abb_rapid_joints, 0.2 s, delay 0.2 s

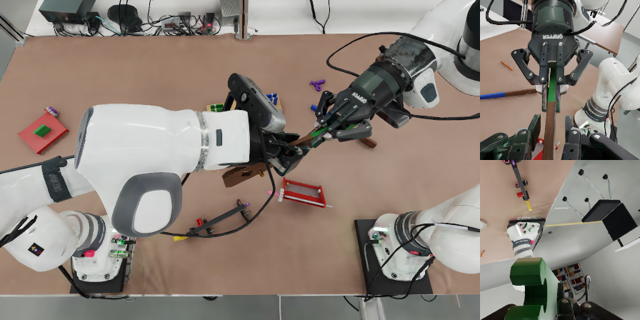R joints 39 -38 -4 -143 63 98 97, 154 -127 502, -53 74 -42, -85 -43 31, 10. L joints -35 -26 -45 -132 -52 169 15, 134 -88 512, 22 -82 -54, -84 -44 32, 29. Camera -53 19 934, 35 1 -94, 0 -100 -1
T_ROB_R: MoveAbsJ [38.9,-37.8,-3.8,-142.8,63.5,98.3,96.7], vmax, fine, tool0;
T_ROB_R: g_MoveTo 10.4;
T_ROB_L: MoveAbsJ [-35.2,-26.0,-44.6,-132.4,-51.6,169.1,14.6], vmax, fine, tool0;
T_ROB_L: g_MoveTo 29.0;

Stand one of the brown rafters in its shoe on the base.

T_ROB_R: g_MoveTo 0.0;
T_ROB_L: MoveAbsJ [-33.5,-24.2,-45.5,-131.5,-49.1,170.5,16.3], vmax, fine, tool0;
T_ROB_L: g_MoveTo 29.3;
